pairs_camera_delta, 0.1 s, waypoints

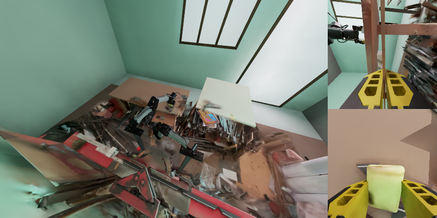R 112 -86 1379, 17 19 97, 91 35 -23, 53. L -39 183 1281, 37 -67 64, 9 71 70, 2. Camera 920, 0 -67 -74

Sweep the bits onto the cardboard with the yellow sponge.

R: position x=+7 y=+29 z=-22 rotation rx=-0.1 ry=+3.0 rz=-1.7 grip=-10 | L: position x=-12 y=-25 z=-20 rotation rx=+3.1 ry=-2.7 rz=+3.1 grip=-2
